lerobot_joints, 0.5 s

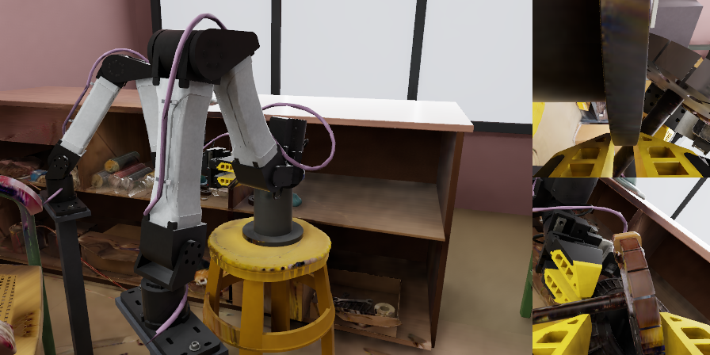R joints 16 100 34 55 -54 -42, 340 -77 209, 34 93 -11, 81 -23 54, 45. L joints -27 124 42 79 50 -88, 335 -4 157, 22 -97 -3, 2 -3 100, 13. Camera -211 -828 453, 58 76 -29, 80 -60 0
{"right_j1.pos": 15.7, "right_j2.pos": 100.0, "right_j3.pos": 34.4, "right_j4.pos": 54.7, "right_j5.pos": -53.9, "right_j6.pos": -41.6, "right_grip.pos": 48, "left_j1.pos": -27.1, "left_j2.pos": 124.0, "left_j3.pos": 42.1, "left_j4.pos": 79.2, "left_j5.pos": 50.0, "left_j6.pos": -88.5, "left_grip.pos": 14}

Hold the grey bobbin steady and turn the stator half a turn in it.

{"right_j1.pos": 14.4, "right_j2.pos": 103.7, "right_j3.pos": 39.9, "right_j4.pos": 51.6, "right_j5.pos": -59.5, "right_j6.pos": -45.6, "right_grip.pos": 43, "left_j1.pos": -27.1, "left_j2.pos": 123.9, "left_j3.pos": 42.1, "left_j4.pos": 78.6, "left_j5.pos": 47.6, "left_j6.pos": -88.5, "left_grip.pos": 0}
